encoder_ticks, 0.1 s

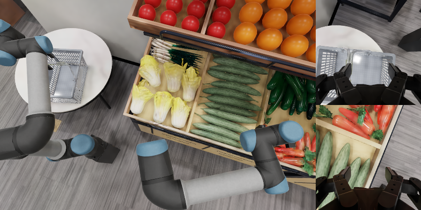R joints -230 -88 86 -94 -91 9, 439 -576 418, 5 -10 -99, -86 -52 1, 65. L joints -139 -92 87 -82 -104 99, 304 609 431, 13 -21 -97, -85 -53 0, 70. Camera 94 -199 1331, 29 16 -94, 48 -88 0
-570,1044,3026,978,1009,2147,65,466,998,3037,1110,863,3176,70

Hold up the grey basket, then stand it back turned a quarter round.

-577,1062,3009,979,1009,2149,65,486,1021,3015,1125,853,3201,70
